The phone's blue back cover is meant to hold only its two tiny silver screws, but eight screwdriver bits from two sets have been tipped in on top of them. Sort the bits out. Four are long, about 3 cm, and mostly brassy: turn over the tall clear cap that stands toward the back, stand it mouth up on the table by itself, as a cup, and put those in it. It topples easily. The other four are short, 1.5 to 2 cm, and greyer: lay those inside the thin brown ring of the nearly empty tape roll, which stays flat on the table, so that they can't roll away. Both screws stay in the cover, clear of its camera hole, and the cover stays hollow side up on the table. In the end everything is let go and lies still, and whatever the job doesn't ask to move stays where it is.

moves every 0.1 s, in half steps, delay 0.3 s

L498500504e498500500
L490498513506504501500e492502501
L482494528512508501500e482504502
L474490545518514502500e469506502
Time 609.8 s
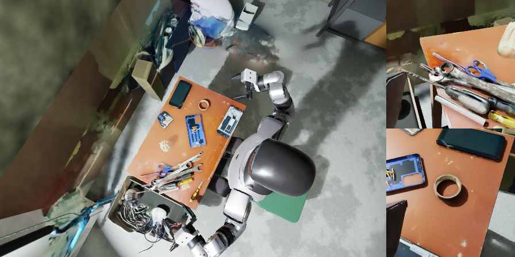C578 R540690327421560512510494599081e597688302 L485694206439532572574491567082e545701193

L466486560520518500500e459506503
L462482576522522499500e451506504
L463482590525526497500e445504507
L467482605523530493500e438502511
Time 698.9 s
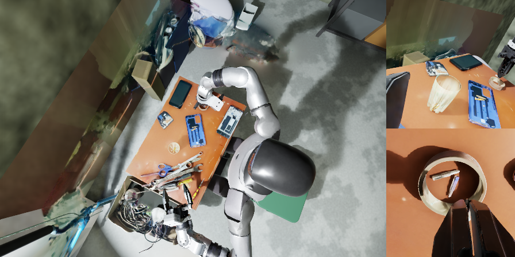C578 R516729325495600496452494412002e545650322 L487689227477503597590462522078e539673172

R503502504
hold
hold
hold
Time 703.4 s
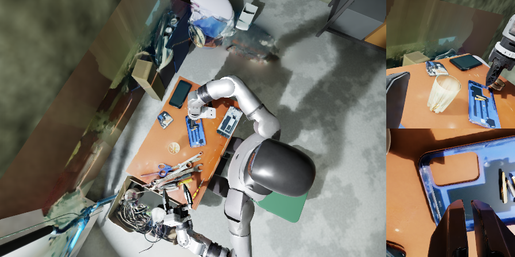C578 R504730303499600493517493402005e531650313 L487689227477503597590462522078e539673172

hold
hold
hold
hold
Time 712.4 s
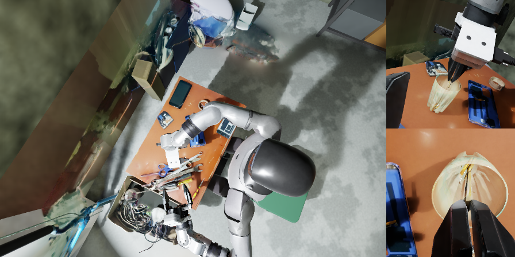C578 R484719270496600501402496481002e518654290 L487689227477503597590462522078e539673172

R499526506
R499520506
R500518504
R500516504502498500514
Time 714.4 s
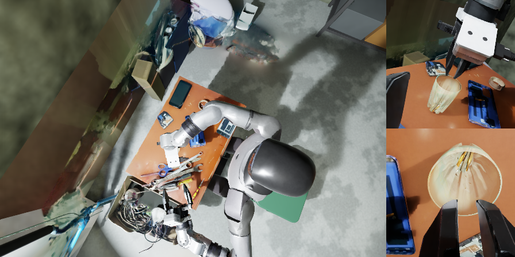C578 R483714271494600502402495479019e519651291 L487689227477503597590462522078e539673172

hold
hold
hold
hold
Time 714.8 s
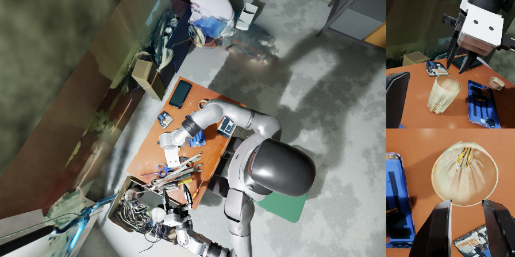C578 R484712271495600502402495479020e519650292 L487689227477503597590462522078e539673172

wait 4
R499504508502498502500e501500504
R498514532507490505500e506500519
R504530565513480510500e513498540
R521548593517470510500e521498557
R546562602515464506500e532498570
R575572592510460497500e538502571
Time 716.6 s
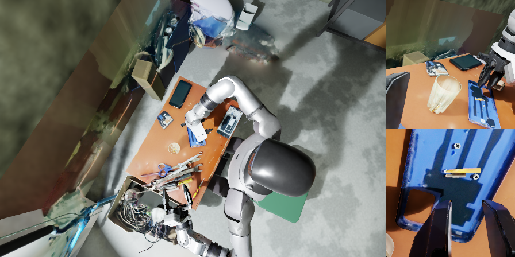C578 R506729297494600500415495448020e532648313 L487689227477503597590462522078e539673172

R508508499
R508508501
R506504501
R504502500
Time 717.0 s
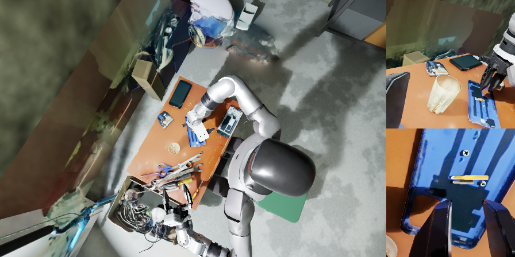C578 R507730297495600499415495448020e532648313 L487689227477503597590462522078e539673172

hold
hold
hold
R500504500
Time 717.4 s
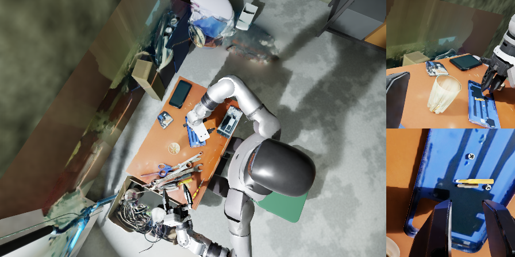C578 R508731297496600499415496447020e532649313 L487689227477503597590462522078e539673172

R500508500
R500508500
R496508501
R496508501
R498508500
R498508500
R498508500
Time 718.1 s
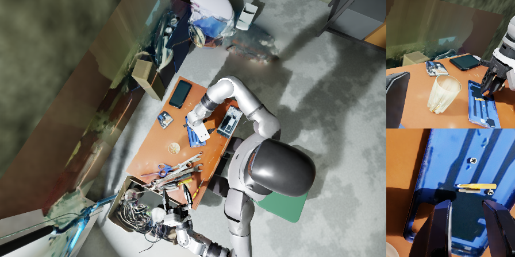C578 R508732297496600499415496447020e531650313 L487689227477503597590462522078e539673172

R496508501
R496508501
R496508501
R498506502
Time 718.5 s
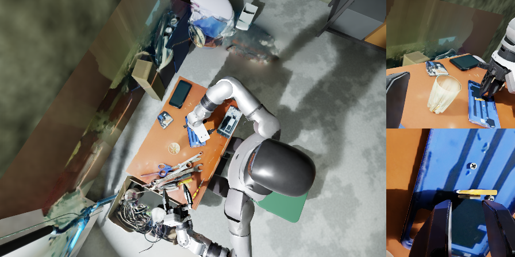C578 R508733296496600499415496447020e531651313 L487689227477503597590462522078e539673172

R498502504
R498500504
hold
R498500504
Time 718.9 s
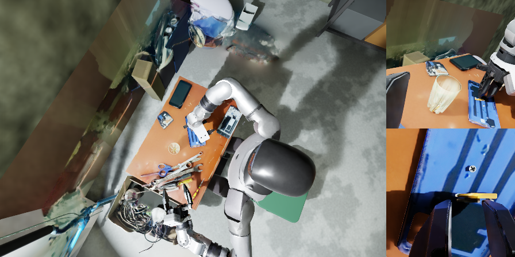C578 R508734296496600499415496447020e531652313 L487689227477503597590462522078e539673172

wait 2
R498504502
R498506502
R498510500
R500510498
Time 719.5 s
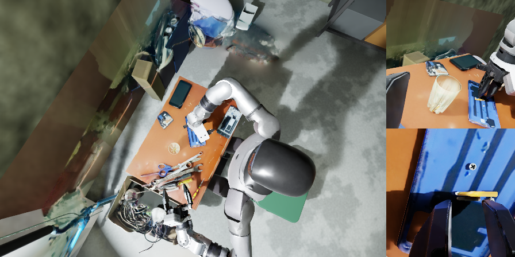C578 R507735297496600499415496447020e531652313 L487689227477503597590462522078e539673172

R500510498
R500508500
R500506498
hold
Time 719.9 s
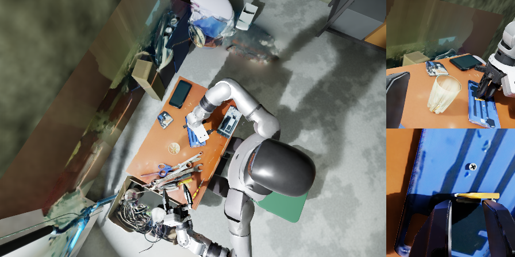C578 R507736297496600499415496448020e530653312 L487689227477503597590462522078e539673172

R500502498500500500490
R500502498500500500490
R502502498500500500494
R504502499
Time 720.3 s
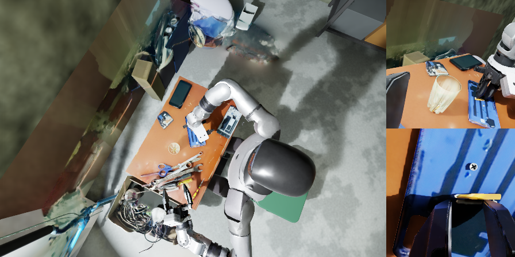C578 R507737297494600499415495448015e530654312 L487689227477503597590462522078e539673172

R504502497
hold
R502500498500500500505
hold
R502494498
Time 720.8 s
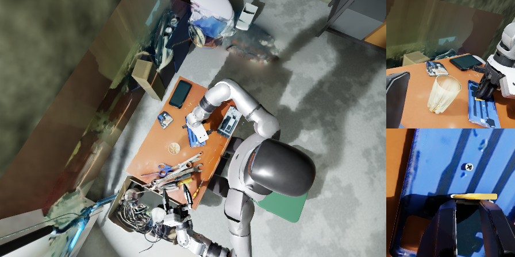C578 R507737297494600499415495448014e530654312 L487689227477503597590462522078e539673172

R502488500
R502476500
R496466501
R496462500
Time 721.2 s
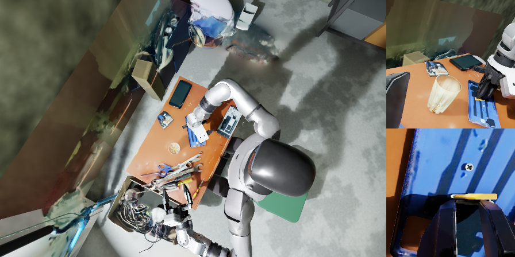C578 R507737297495600500415495448014e530653312 L487689227477503597590462522078e539673172

R494462497
R495460495
R495460495
R495460493
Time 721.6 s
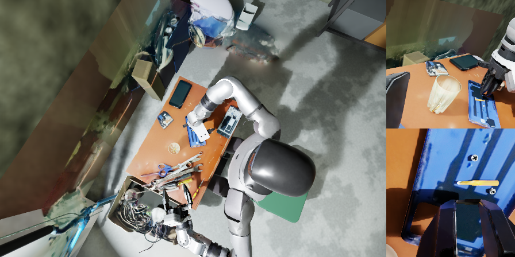C578 R508731298495600501415496447014e532649313 L487689227477503597590462522078e539673172

R495470493
R495482493
R495490495
R492492497
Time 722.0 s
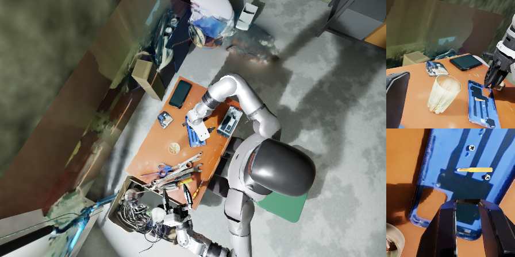C578 R507726298495600501415496448014e533646314 L487689227477503597590462522078e539673172

R492492497
R494494497
R496496498
hold
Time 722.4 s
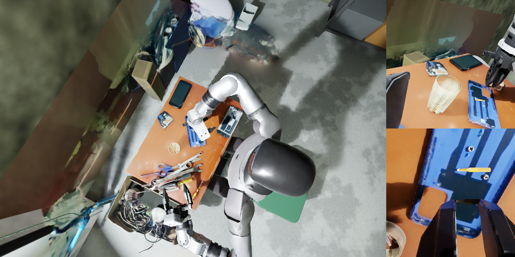C578 R507725297495600500415496447014e533645314 L487689227477503597590462522078e539673172

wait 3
R499502512498512500500e505504507
R497506540496548503500e522512521
R504514583493592505500e544522538
R521520623498626504500e561526546
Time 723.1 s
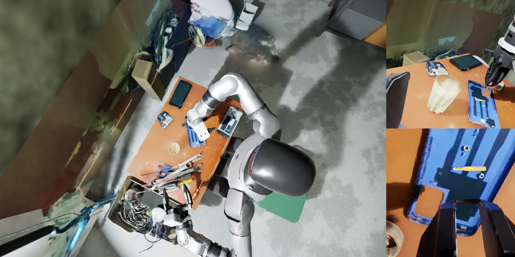C578 R507725297494600499414495448014e535646315 L487689227477503597590462522078e539673172

R549524641500636498500e569526543
R567520627505622493500e563520532
R558514588505586493500e544512519
R531506542502544496500e519506508
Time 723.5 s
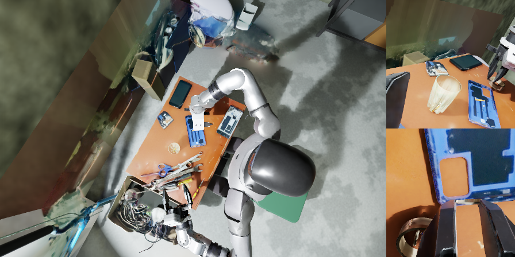C578 R513728316494600501402494521014e544649321 L487689227477503597590462522078e539673172

R510502515502516498500
R503502506
R503502506
R501502504
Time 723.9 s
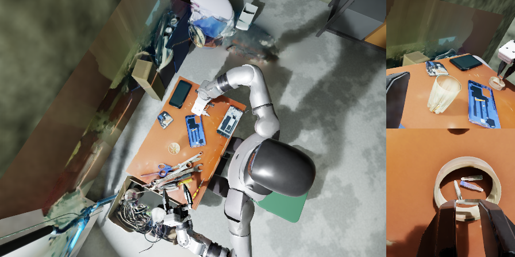C578 R518729324497600504412495547014e549650324 L487689227477503597590462522078e539673172

R501502504
R501502504
R502502502
hold
hold
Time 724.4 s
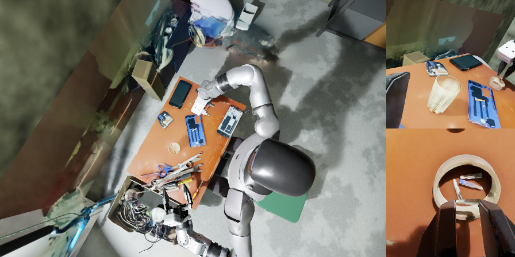C578 R518729324497600504412495547014e549650324 L487689227477503597590462522078e539673172

hold
R502510500
R502518502
R502522502
R498520502
R498514502
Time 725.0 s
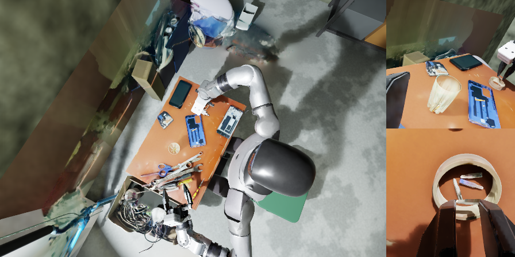C578 R519731324498600505412496548014e549651324 L487689227477503597590462522078e539673172

R498512502
R498512500
R498510500
R498504500498500502514
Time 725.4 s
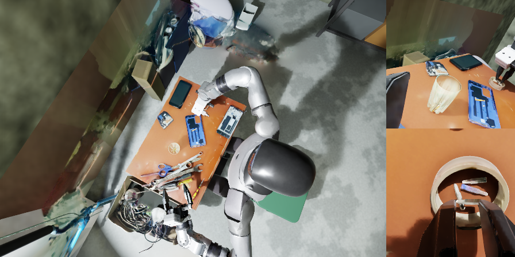C578 R519734325498600505412496548014e548653324 L487689227477503597590462522078e539673172

R498500500498500502505
hold
hold
hold
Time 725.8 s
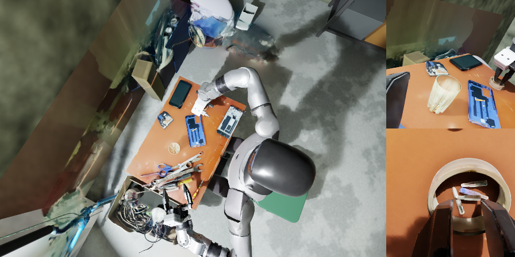C578 R519735325498600504412496548023e548654324 L487689227477503597590462522078e539673172

hold
hold
hold
hold
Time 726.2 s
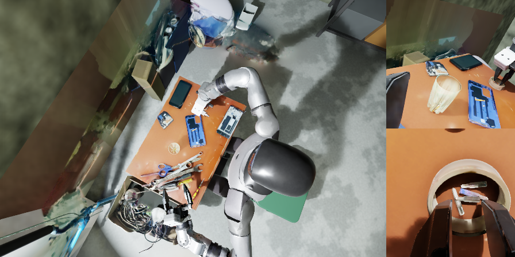C578 R519735325497600504412496548019e548653324 L487689227477503597590462522078e539673172

R500488500
R500476500
R500474498
R500478496500498498493
R502480498500498498493
R502486500
R502494500
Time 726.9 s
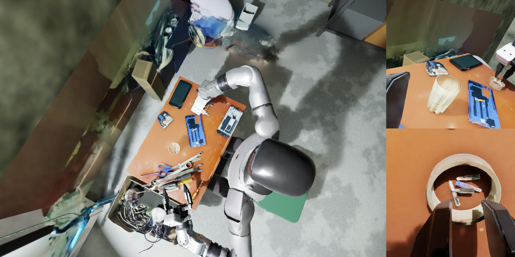C578 R518731325496600504412495548015e549652324 L487689227477503597590462522078e539673172

hold
hold
hold
R495500495502502500500e494500497
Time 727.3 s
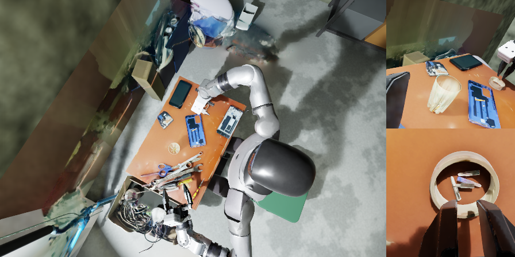C578 R518730325497600504412495548013e549651324 L487689227477503597590462522078e539673172

R476500485501506506500e486504496
R452500468500516514500e475510491
R432502447500524518500e462516485
R434502433498530516500e454520480
R443502421497532510500e451524476
R462502415498530504500e451526472
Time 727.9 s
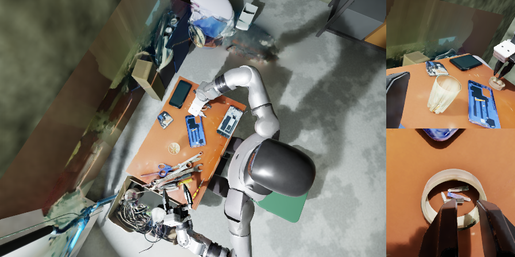C578 R510731318490599506417489554013e544653322 L487689227477503597590462522078e539673172

R483500407497526496500e454526468
R503496408497518488500e459524469
R516494415496510483500e465522470
R522492436498504484500e475518477
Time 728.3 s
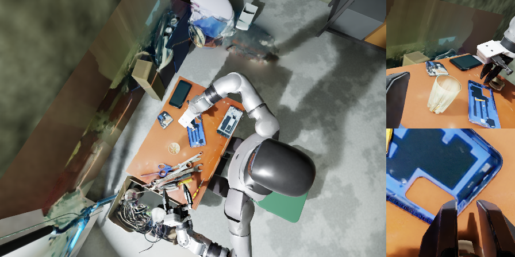C578 R504732305489599506425487565013e537656318 L487689227477503597590462522078e539673172

R517492458497502490500e486510486
R509494477499502494500e493506493
R503496488
R501498494
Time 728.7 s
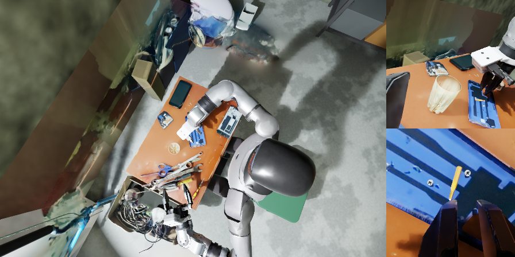C578 R506731293497600506427494568013e532660314 L487689227477503597590462522078e539673172

R499498496
R499498496
R499498496
R499498496
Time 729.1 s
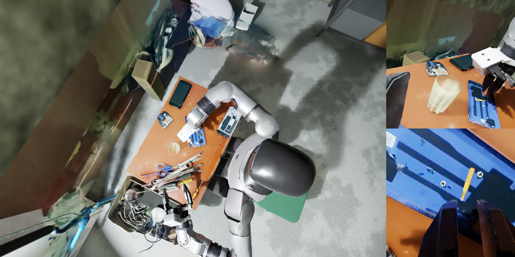C578 R507731292498600506428494569013e531660313 L487689227477503597590462522078e539673172

hold
hold
hold
R500510500
R498518502
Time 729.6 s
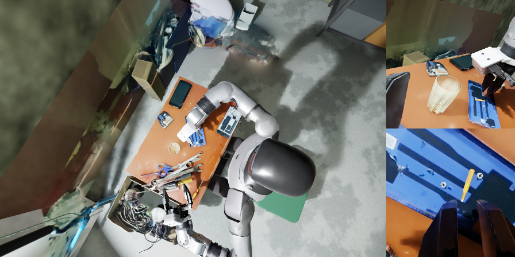C578 R507730292498600506428495569013e531661313 L487689227477503597590462522078e539673172

R497524506
R497524508
R499520506
R500514504
R500512504
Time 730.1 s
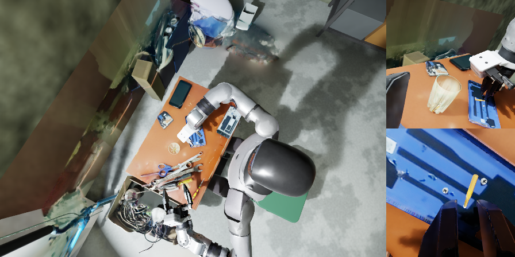C578 R507734292499600505428496569013e531662312 L487689227477503597590462522078e539673172

R500512504
R500512504
R500512504
R500510504
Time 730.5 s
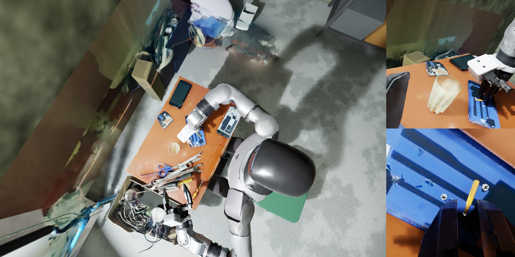C578 R507736291499600505428495569013e531664312 L487689227477503597590462522078e539673172

R500506504
R501504504500498500488
R501504504500498500488
R501502504
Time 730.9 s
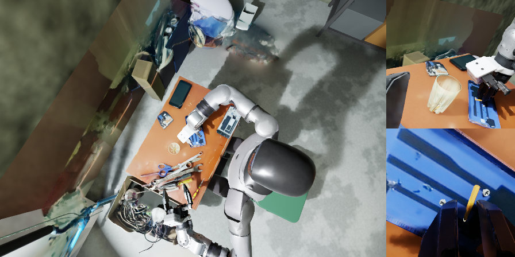C578 R506737291499600505428496569008e531664312 L487689227477503597590462522078e539673172

R501502506
R501496506
R501490504
R502478502
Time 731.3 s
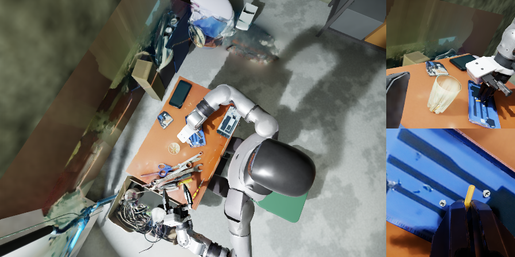C578 R507737291499600504428496569004e531664312 L487689227477503597590462522078e539673172

R500468498
R499474496
R501474494
R500470496
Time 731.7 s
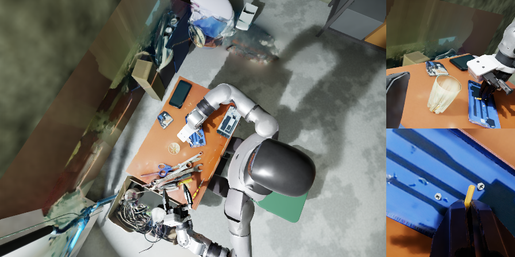C578 R507734293498600506427495569004e531662312 L487689227477503597590462522078e539673172

R499464496
R499462494
R501462494
R501472494e500468500
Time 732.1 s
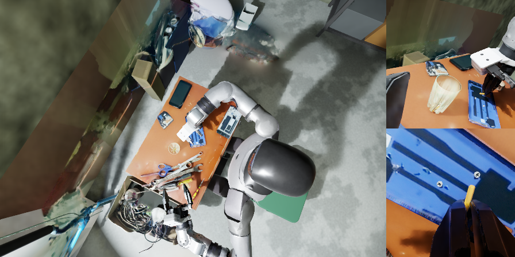C578 R506730293498600506427495569004e531659313 L487689227477503597590462522078e539673172

R500484496e498476498
R502496496
R504502497
hold
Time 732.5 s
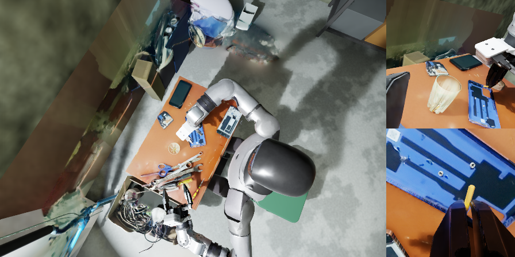C578 R506725293498600506427494568004e531656313 L487689227477503597590462522078e539673172

hold
hold
hold
hold
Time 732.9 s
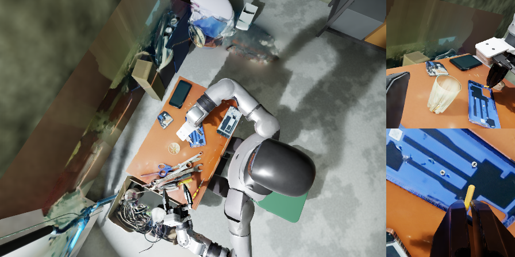C578 R507725292499600506427495569004e531655313 L487689227477503597590462522078e539673172

R494496497e498500498
R483494494500498502497e491498491
R465488486500496504497e480496479
R448482482501494504497e472494468
R439476472501494504497e465494455
R432470465501494504497e462492447
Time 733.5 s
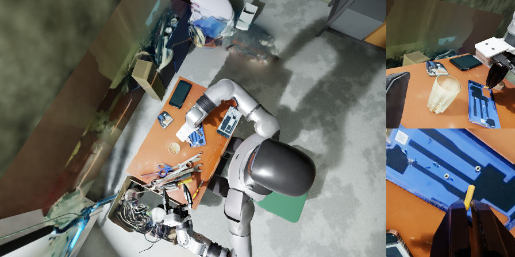C578 R505724291499600505426496567004e529654311 L487689227477503597590462522078e539673172

R432464463501496504497e465490441
R434460460504498502497e468490434
R443458455502498502497e472490430
R453458454e478492431
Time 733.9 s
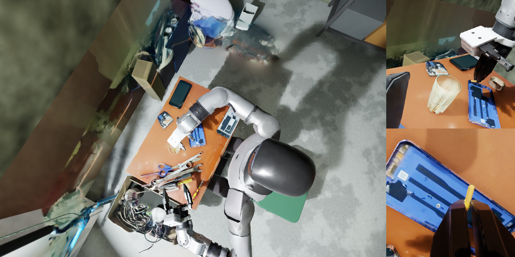C578 R494720283497600504422495563004e523653302 L487689227477503597590462522078e539673172

R463458459502502500497e484492436
R472462462e487494438
R478468469504506500497e493496445
R484476480504508500497e497498459
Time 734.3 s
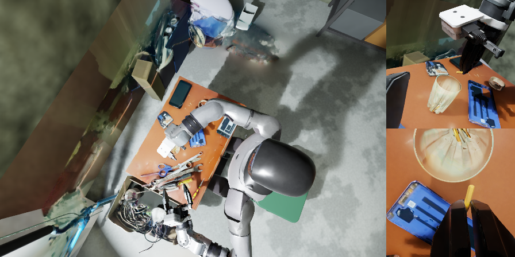C578 R486713272497600503420496560003e519651290 L487689227477503597590462522078e539673172

R491484491504506500497e499500474
R494492503e499500490
R495496507
R495498507
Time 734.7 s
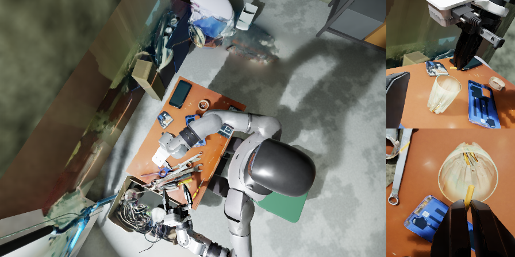C578 R484709266498600504421496561003e517651282 L487689227477503597590462522078e539673172

R495498507
R497498508
R497498508
R500500504
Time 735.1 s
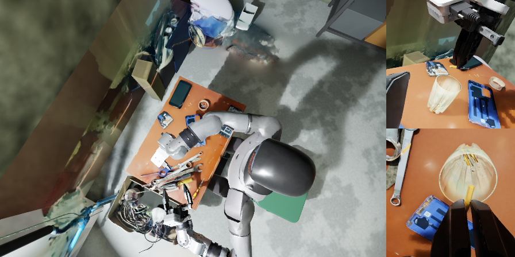C578 R484708266498600504421496562003e517651281 L487689227477503597590462522078e539673172

R500500504
hold
hold
hold
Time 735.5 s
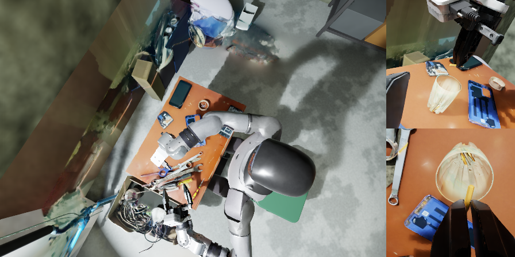C578 R483708267498600505422495562003e517651281 L487689227477503597590462522078e539673172

R500512500
R500524500
R500532498
R500528496
R499526494
R499530496
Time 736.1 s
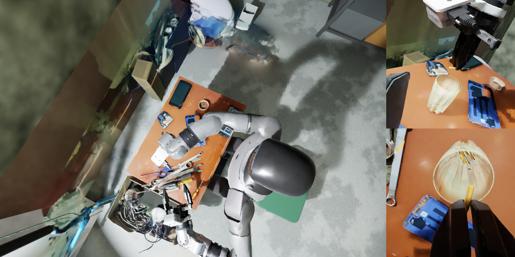C578 R484712268498600506422495562003e517653281 L487689227477503597590462522078e539673172

R499534496
R499534496
R497532494
R497524494
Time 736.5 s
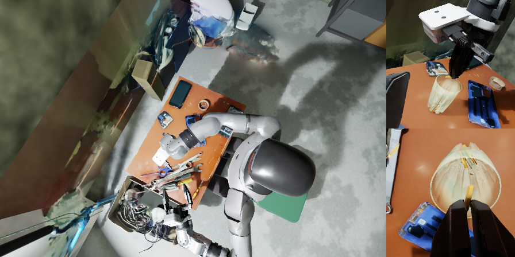C578 R484717268498600506422495562003e517656281 L487689227477503597590462522078e539673172

R499526496
R500530500
R500536498
R498522498
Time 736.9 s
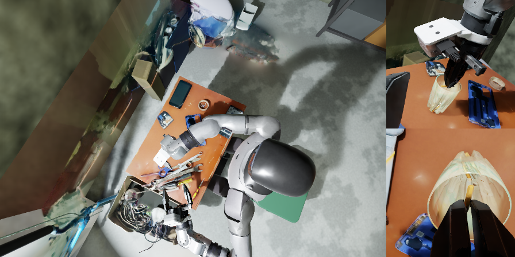C578 R484721267498600505422495563003e518660280 L487689227477503597590462522078e539673172

R498516500
R498516500
R500514498500498500514
R500508498500498500505
